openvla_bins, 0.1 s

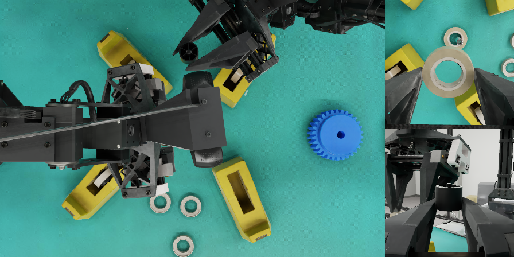R -3 -98 481, -75 53 -40, -58 -81 2, 22. L -40 1 500, 33 -2 94, 13 99 -3, 48. Camera 722, 0 -2 -100

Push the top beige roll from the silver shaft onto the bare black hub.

128 128 128 128 128 128 0 131 120 113 129 131 122 12
